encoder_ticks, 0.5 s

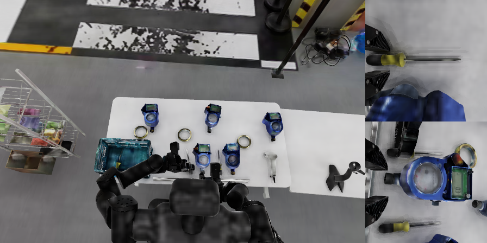R joints 23 -27 18 -137 -61 57 -52, 267 -117 98, 49 13 -86, 11 -99 -8, 43. L joints -32 34 -68 -94 122 25 48, 311 -18 26, 5 -45 -89, 14 -88 45, 32. Camera 18 45 1450, 40 -1 -92, 3 -100 2
2313,1745,2250,487,1355,2697,1456,43,1681,2429,1278,983,3441,2330,2599,32

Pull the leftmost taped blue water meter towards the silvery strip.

2227,1737,2068,505,1125,2821,1332,43,1604,2477,1306,955,3491,2394,2679,34
